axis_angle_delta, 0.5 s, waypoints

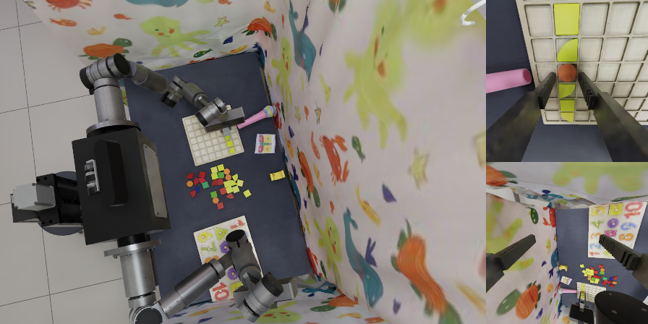R 376 -374 319, 28 -1 -96, -96 1 -28, 92. L 334 221 18, 1 0 -100, -100 -6 -1, 33. Camera 317 -184 1439, 4 17 -98, 98 -22 0

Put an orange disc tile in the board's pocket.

left position: -0.1 0.3 1.8; gripper: 3.2
